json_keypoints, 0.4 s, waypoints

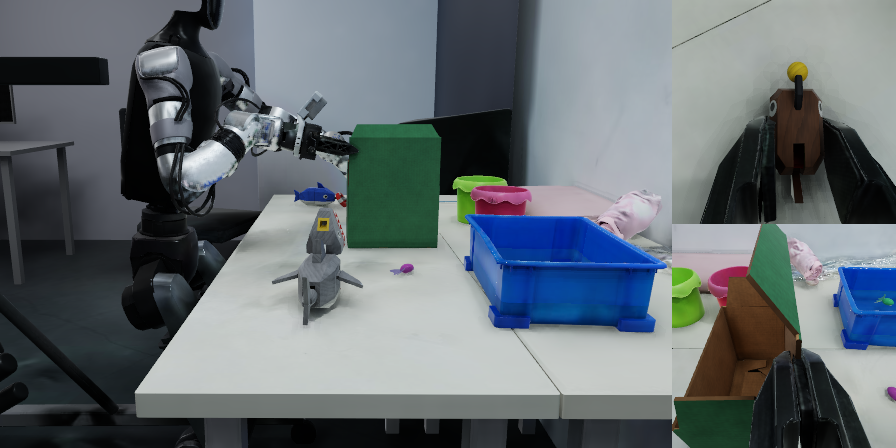R 310 -57 183, 98 6 -21, 6 -100 0, 2. L 405 183 14, 60 -37 -71, -52 -85 0, 27. Camera 307 -1138 272, -2 98 -20, 100 2 0
{"right": {"points": [193.0, -64.1, 208.2, 309.6, -46.0, 183.3, 310.9, -68.3, 183.3]}, "left": {"points": [332.7, 227.1, 99.6, 392.7, 163.2, 14.5, 417.0, 203.1, 14.4]}}

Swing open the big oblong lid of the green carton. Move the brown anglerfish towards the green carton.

{"right": {"points": [193.5, -68.0, 203.4, 310.0, -49.8, 178.7, 311.2, -69.8, 177.7]}, "left": {"points": [309.2, 220.9, 129.3, 368.5, 158.6, 43.9, 388.7, 187.8, 44.0]}}
